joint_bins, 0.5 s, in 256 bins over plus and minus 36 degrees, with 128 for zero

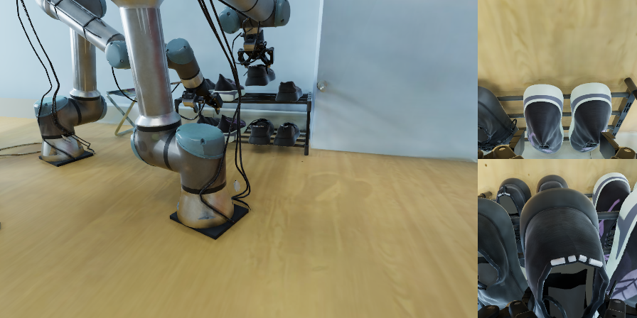R joints 92 -93 106 -130 -85 -15, 561 -206 321, 45 11 -88, -30 95 -3, 70. L joints 7 -76 104 -109 -51 -104, 361 -94 179, 61 20 -77, -30 95 1, 87. Camera -482 -831 426, 76 53 -38, 57 -82 -1

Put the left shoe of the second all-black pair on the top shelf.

122 133 133 123 137 119 85 128 128 128 128 128 128 255
